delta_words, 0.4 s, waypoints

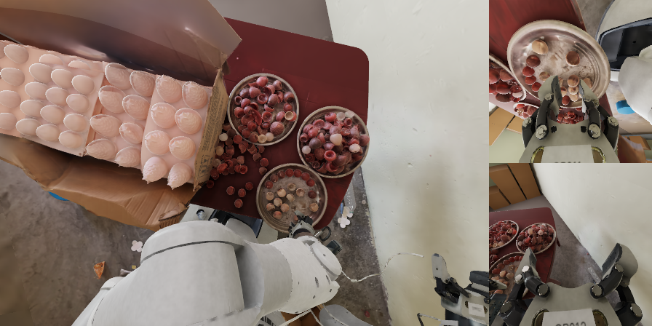R 501 407 -237, 28 29 91, 95 2 -30, 126. L 185 631 -225, 14 99 10, -59 16 -79, 34. Camera 704, 0 100 -4, 100 0 0

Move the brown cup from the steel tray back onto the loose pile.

L right 16 down 14 near 14 tipaway 1 cw 24 close 1
